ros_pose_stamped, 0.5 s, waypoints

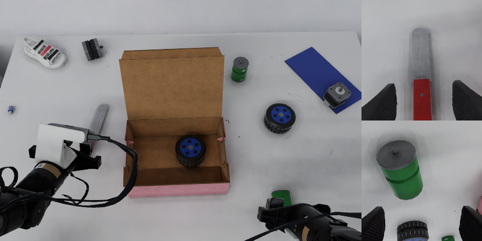R 163 -184 95, 52 7 -85, 12 98 15, 56. L 313 238 69, 81 -15 -57, -17 -98 1, 43. Camera 5 1 706, 49 2 -87, 1 -100 -2
right_pose: {position: {x: 0.1627, y: -0.1841, z: 0.0951}, orientation: {x: 0.077, y: 0.960, z: 0.057, w: 0.264}}
right_gripper: {position: 0.0564}
left_pose: {position: {x: 0.3130, y: 0.2377, z: 0.0685}, orientation: {x: 0.883, y: -0.075, z: 0.461, w: 0.044}}
left_gripper: {position: 0.0427}

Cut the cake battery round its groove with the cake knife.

right_pose: {position: {x: 0.1563, y: -0.1925, z: 0.0823}, orientation: {x: 0.005, y: 0.955, z: 0.002, w: 0.298}}
right_gripper: {position: 0.0568}
left_pose: {position: {x: 0.3191, y: 0.2382, z: 0.0653}, orientation: {x: 0.880, y: -0.072, z: 0.468, w: 0.043}}
left_gripper: {position: 0.0418}
